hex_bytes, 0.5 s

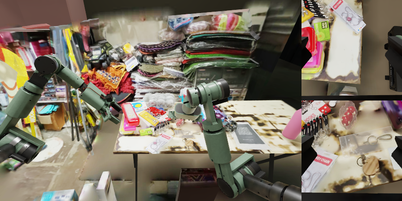R 168 463 564, 14 76 63, 97 0 -22, 75. L -145 417 530, 64 77 5, 8 0 -100, 75. Base. Camera 626, 0 53 85, 100 0 0

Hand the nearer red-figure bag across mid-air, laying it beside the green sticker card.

8008008008008008000008008008008008008000008DA844800
